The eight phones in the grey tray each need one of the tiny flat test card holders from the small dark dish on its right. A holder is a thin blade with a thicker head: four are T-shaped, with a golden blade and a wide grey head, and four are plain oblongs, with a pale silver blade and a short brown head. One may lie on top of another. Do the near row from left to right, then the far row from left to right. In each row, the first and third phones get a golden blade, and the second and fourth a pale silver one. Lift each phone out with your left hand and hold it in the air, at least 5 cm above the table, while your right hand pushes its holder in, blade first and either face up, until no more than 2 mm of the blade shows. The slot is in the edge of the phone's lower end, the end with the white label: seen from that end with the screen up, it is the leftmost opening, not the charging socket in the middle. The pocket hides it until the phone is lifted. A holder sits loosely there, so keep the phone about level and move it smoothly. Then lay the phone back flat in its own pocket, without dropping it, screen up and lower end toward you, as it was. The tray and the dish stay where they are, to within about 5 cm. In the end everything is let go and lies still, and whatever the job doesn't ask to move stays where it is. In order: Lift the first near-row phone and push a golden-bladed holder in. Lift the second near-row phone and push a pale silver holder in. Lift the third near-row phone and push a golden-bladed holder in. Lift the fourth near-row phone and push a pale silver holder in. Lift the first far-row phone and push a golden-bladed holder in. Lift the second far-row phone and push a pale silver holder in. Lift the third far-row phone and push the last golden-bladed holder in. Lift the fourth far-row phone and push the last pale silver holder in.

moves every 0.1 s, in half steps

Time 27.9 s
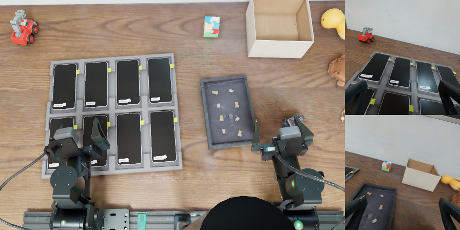C570 R560674310491506599597480510092 L434682312487516598597483516092

R493506507493512507460 L490510498484502500500
R484514512485524516460 L478518499468504499500
R489516517482540524460 L476514498458510500500
R513504518484558526467 L488484502465518501500
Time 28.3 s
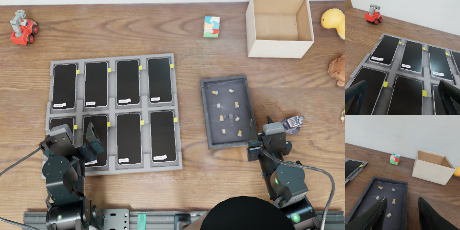C570 R552681312490518598598485512033 L428691310483539591596485524092

R525488520488568528479 L493478507467524501500
R525472520491570531495 L493482507467524501500
R519466521497568536500 L489484508465524503500
R511466522498566538500 L484482512467524505500
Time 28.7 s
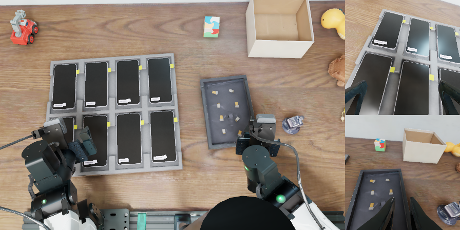C570 R551686314515535593599491487021 L424695308490563577597487523092

R503470523500562538500 L480482513467522505500
R492468527504560541500 L476484514469520507500
R484468528508558544500 L471484516469520507500
R477468531510556544500 L465486515467518507500
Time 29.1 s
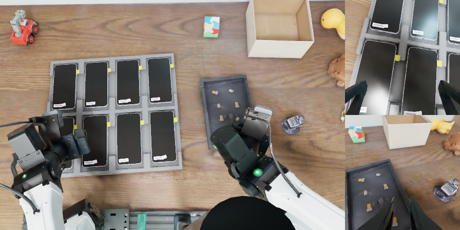C570 R551689316536549580592495462021 L422699306498581558598489518092

R471472532509556546500 L461488514467518507500
R467478533510554544500 L457492514466516509500
R462482535510552544500 L451492515466514511500
R458490534506550543500 L450496513462514512500
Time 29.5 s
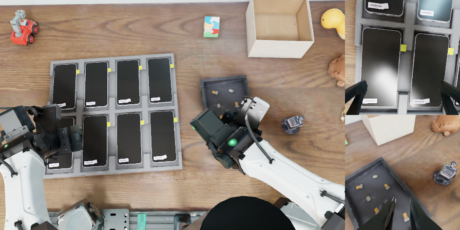C570 R549689319548557567581500442021 L418702306504592539599490514092

R458496534504550543500 L448498512462512512500
R456500534502550543500 L446500512462512512500
R461504532498550542500 L446502512460512510500
R461506532496550540500 L446504510460512510500
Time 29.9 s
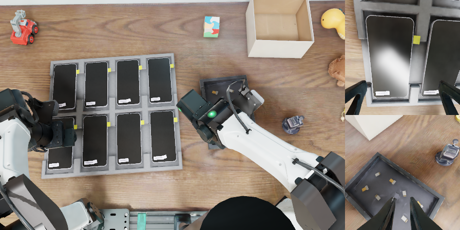C570 R543690322552569550565506424021 L413705305506599513599493511092

R461510530494548538500 L446504512460514510500
R461512530494548538500 L446506510460514510500
R461512529493548535500 L455500513476510511500
R461512529491548535500 L468494513490508511500
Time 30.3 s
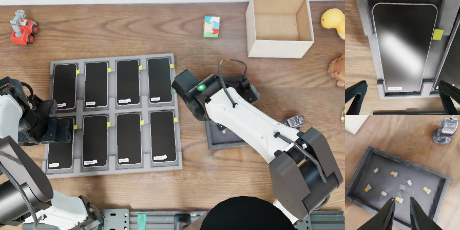C570 R539693325551580531544506411021 L407708304506599490600495508092

R461514529491544533500 L480486513498506510500
R466514525492540529500 L483486516501504508500
R468510521492534523500 L485488516501504506500
R477504519497524518500 L487488516501504504500
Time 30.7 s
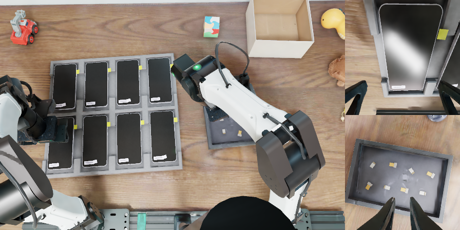C570 R535696327545588514525503403021 L406708304503599488600497507092

R479504519498520516500 L492492513
R481502519496520514500 L497496506
R481504521496522514500
R481506521496524516500
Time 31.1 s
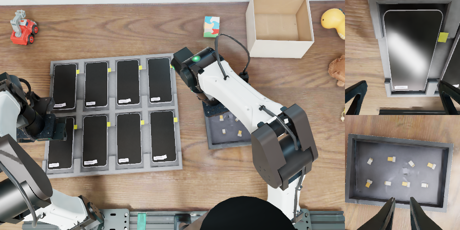C570 R533697329540592505514499401021 L405707306502599489600499506092

R483504518498518512500
R487500516501512508500
R492498515501508504500
R494496515504506503500
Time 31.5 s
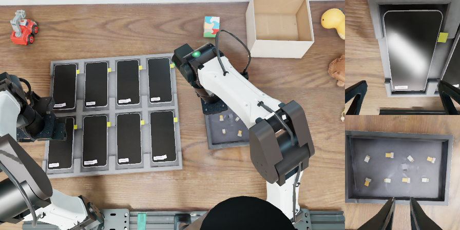C570 R531698329537593501509498400021 L405707306502599489600499506092

R496496516504504503500
R498496516
R498498512
R499500508
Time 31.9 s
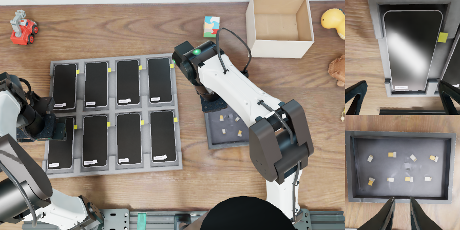C570 R531697330536593502508499400021 L405707306502599489600499506092

hold
hold
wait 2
R504504511502490498500 L505512495
R507510519504480499500 L510524489
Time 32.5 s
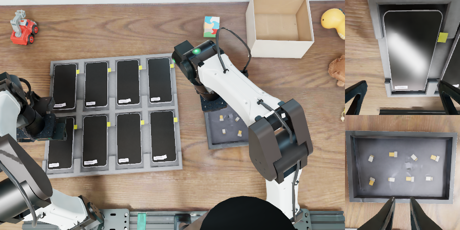C570 R531697332535594503509500400021 L405707306502599489600499505092

R509512522507464497500 L517538480
R514512512507452493500 L525552467
R520506501505444491500 L525546465
R520490501509442491500 L523536469
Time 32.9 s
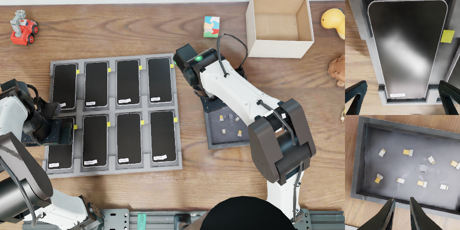C570 R530703335532594514528505404021 L407713303502599488600499504092

R517480505511440492500 L515522478
R518482503512440490500 L513514482
R518488501510438489500 L508508487
R518492501510438487500 L508506487
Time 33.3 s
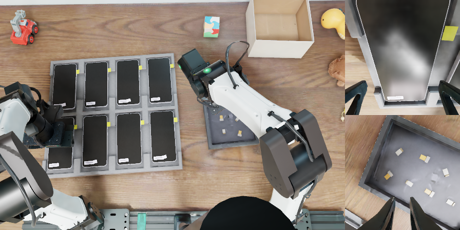C570 R530703338525592529553512416021 L408715302502599487600498504092

R520492501510440487500 L508506487
R520492501508440487500 L508506487
R518492499508440487500 L505500491
R514494498510440489500 L502496498
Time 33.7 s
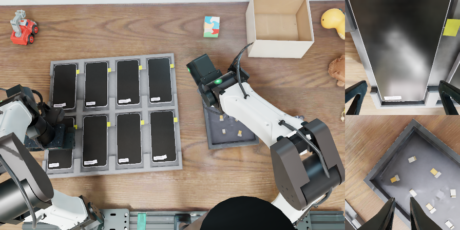C570 R531703341518589542573516434021 L409715301502599487600498505092

R509496495507438491500
R507498495507438491500
R505498495507436493500
R503500492507436493500
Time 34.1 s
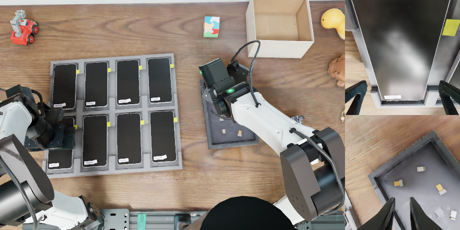C570 R532704342509586550587518454021 L409715301502599488600498505092

R501500492507436493500
R497502493509436493500
R495502493509434493500
R495502491509434495500
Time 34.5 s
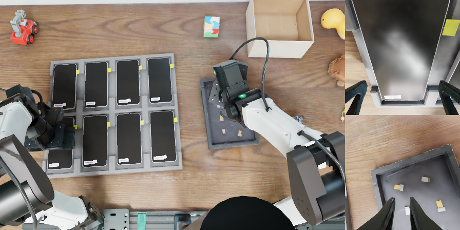C570 R534706344494583555597518483021 L409715301502599488600499505092

R493502491511434496500
R489500490511434496500
R488500488511434496500
R485500490512434498500
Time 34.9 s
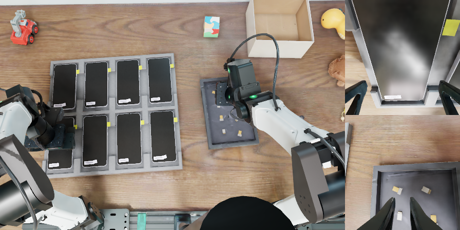C570 R535706346481581556598517510021 L409715301502599488600499505092

R485504490514432498500
R484510487512432498500
R484518483510432498500
R482524483508432499500
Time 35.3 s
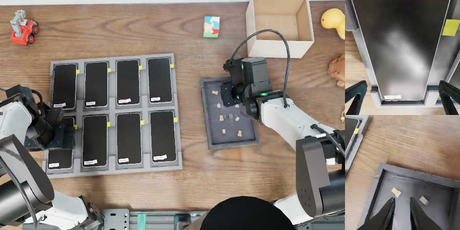C570 R535706347468578554593515534021 L409715301502599488600499505092

R480520485510432500500
R479512491514432500500
R476502496518432503500
R477496503520432503500
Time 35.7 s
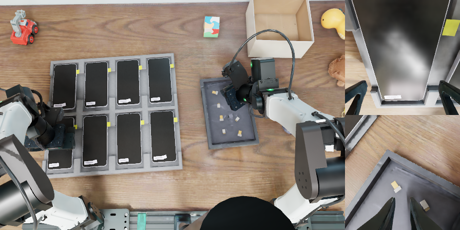C570 R536712346453577543578513561021 L409715301502599488600499505092

R478496501522432503500
R478496501521432505500
R480496501521432505500
R480496501523434506500
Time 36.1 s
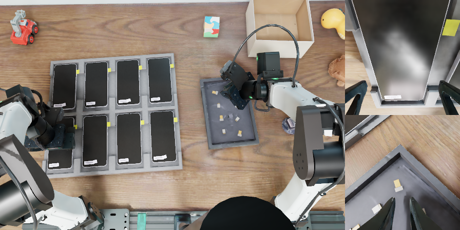C570 R536714346444576532561512579021 L409715301502599488600499505092

R479494503525434506500
R480494501525434506500
R483490504523450508500
R483488504521468507500
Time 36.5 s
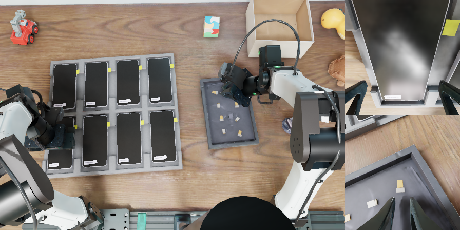C570 R536716346436575520537507593021 L409715301502599488600499505092

R486486500515480508500
R486486498511486508500
R486488498507490507500
R488488498505492507500
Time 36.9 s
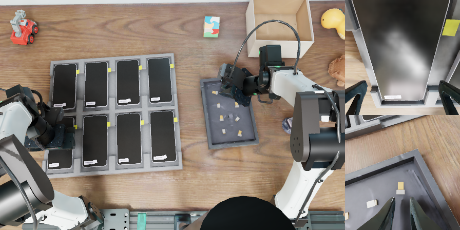C570 R535715346434573519531503595021 L409715301502599488600499505092

R490490498503494507500
R492492499503496505500
R496496499
hold
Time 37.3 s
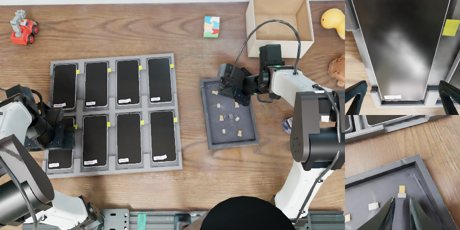C570 R534714346432571519528502596021 L409715301502599488600499505092

hold
hold
hold
R496508499 L500506498
R492514501 L500510498502498502500
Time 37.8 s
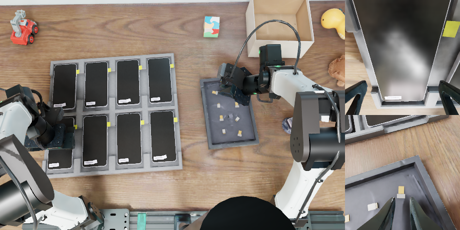C570 R534714347432570520528500596021 L408716301502599488600499505092

R490518498 L503512496
R489524492494500499500 L503514494
R487528490492498499500 L502516498
R487524490492498499500 L502514498
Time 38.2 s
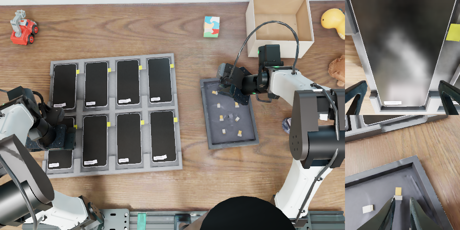C570 R534715347432570520528500596021 L408717302501600490600500506092

R489518492 L502516498
R493510495 L502520498
R493508495 L505518497494500497500
R493508495 L505518493492500497500
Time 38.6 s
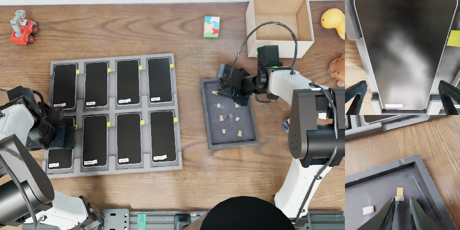C570 R533716347432570519528501596021 L408717303500600492600501506092

R493508495 L505518491493500495500
R495508495 L505518491493500495500
R498508498 L505516491493500495500
R500506498 L505516491492500497500
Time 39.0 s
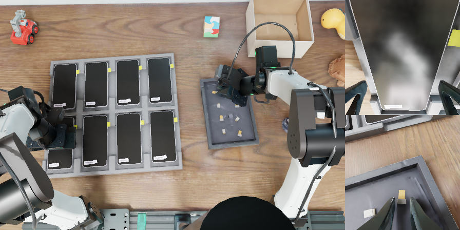C570 R532717347431571518527502596021 L408718302501600490600500506092

R500504498 L503512492494500497500
L503508494
L503504496
hold
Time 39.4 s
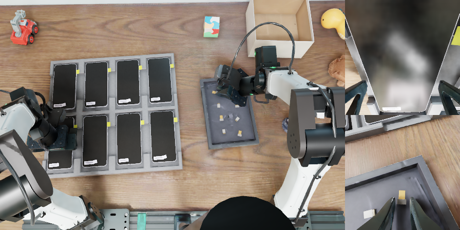C570 R532717347432571518527502596021 L409719302501599489600499506092

hold
hold
R501506496500502500500
R499510494500504502500
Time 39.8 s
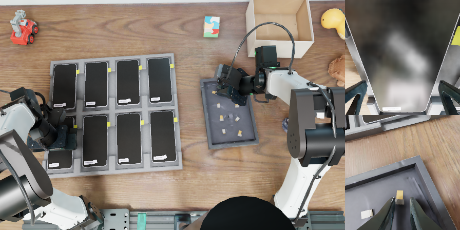C570 R532717348432571520528500596021 L409719302502599489600499506092

R500514488
R498512486
R498512486
R498510486
